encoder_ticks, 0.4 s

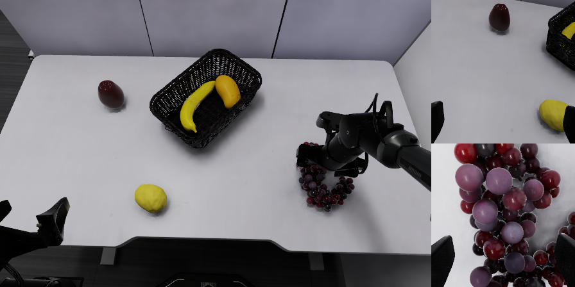R joints 10 98 -53 0 47 16, 300 -263 65, 10 1 -99, -17 -98 -2, 82. L joints -1 9 -31 -1 62 -3, 135 289 230, 81 -2 -59, 5 -99 10, 100. Camera 24 -22 693, 47 2 -88, 4 -100 0
2159,3161,1447,2050,2579,2228,82,2039,2146,1690,2038,2759,2015,100

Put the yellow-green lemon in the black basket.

2110,3018,1446,2050,2568,2161,81,1992,2338,1638,2001,2742,1834,100
